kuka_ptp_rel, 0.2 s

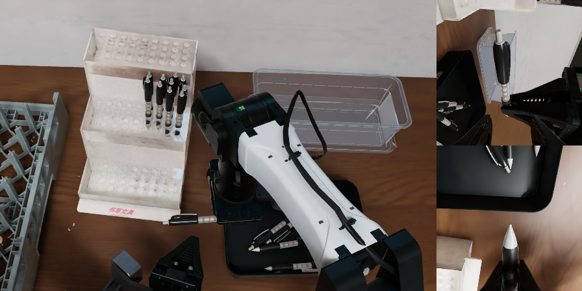R joints 25 112 100 -80 0 110, 331 -104 156, -5 -1 -100, -100 -8 5, 9. L joints -65 93 28 51 -44 -104, 271 -43 169, 93 -33 -18, 19 0 98, 28. Camera 2 -7 879, 53 -10 -84, -4 -100 9

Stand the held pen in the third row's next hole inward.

R: PTP_REL {A1 0.03, A2 -0.08, A3 0.23, A4 -0.18, A5 -0.06, A6 0.09}
R: GRIP(0.0)
L: PTP_REL {A1 0.02, A2 -0.06, A3 -0.21, A4 -0.02, A5 0.19, A6 0.06}
L: GRIP(27.7)
